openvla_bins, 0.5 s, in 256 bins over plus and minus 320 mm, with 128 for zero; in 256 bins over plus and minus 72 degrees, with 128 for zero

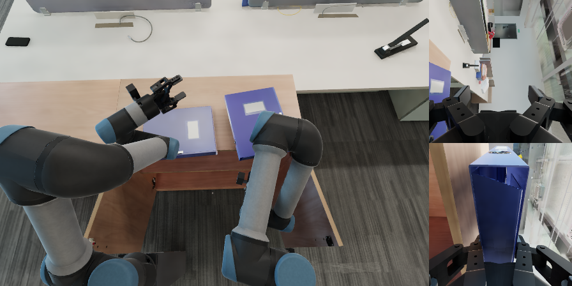R 200 30 1038, 23 -89 41, -1 -42 -91, 34. L -111 -190 826, 80 -56 22, -2 -39 -92, 85. Camera 1442, -1 -40 -92

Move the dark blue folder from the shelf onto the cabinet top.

128 130 134 129 128 127 0 128 128 128 128 128 128 255
